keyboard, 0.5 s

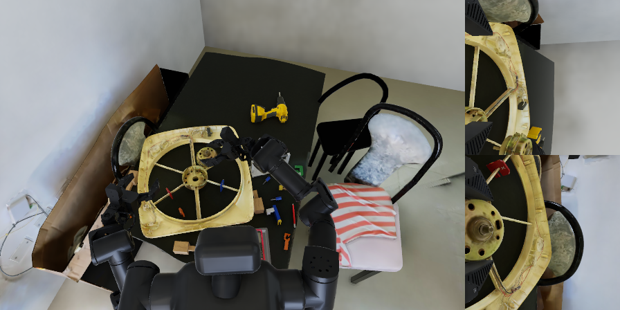R -144 995 695, -83 52 20, 25 3 97, 80. L -375 965 571, 25 27 93, 97 -2 -25, 108. Camera 1185, -1 82 57, 100 2 0

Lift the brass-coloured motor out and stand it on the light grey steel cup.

R> d65 r3 w36 e8 x41
